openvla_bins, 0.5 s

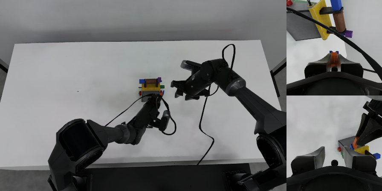R 151 0 799, -26 35 90, -95 -25 -18, 36. L 63 13 850, 47 -55 69, 20 -69 -69, 11. Camera 954, -2 -38 -93

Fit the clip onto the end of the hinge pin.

123 125 122 141 106 88 92 82 133 146 114 123 83 0
